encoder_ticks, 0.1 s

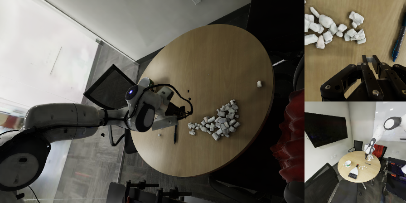R joints -13 48 0 -115 -1 164 -21, 563 -132 49, 2 -1 -100, -12 99 -1, 17. Camera 291 -615 741, 37 67 -64, 12 -72 -68
1895,2591,2051,742,2040,3912,1814,17

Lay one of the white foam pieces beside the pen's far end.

1888,2568,2054,720,2041,3890,1809,0
